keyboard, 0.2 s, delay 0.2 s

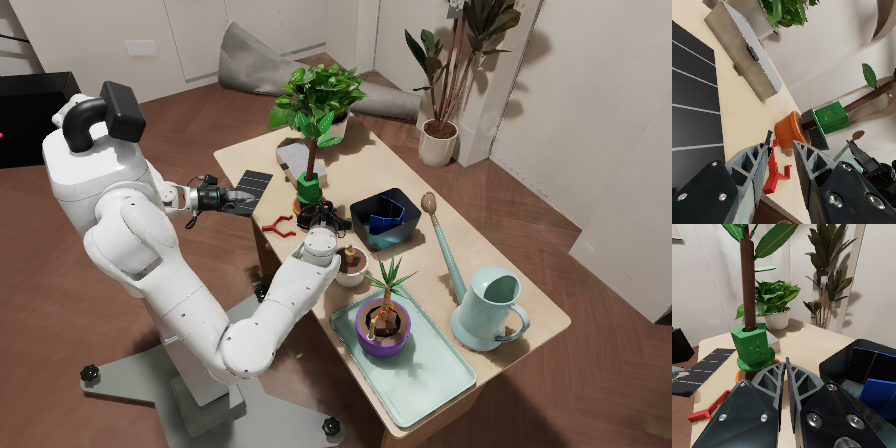R -22 916 892, 5 27 96, 99 9 -8, 0. L -271 1003 1010, 94 21 25, 30 -87 -40, 24. Camera 1082, 0 74 67, 100 0 0

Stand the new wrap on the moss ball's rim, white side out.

L> a24 f10 s13 k3 q3 l2
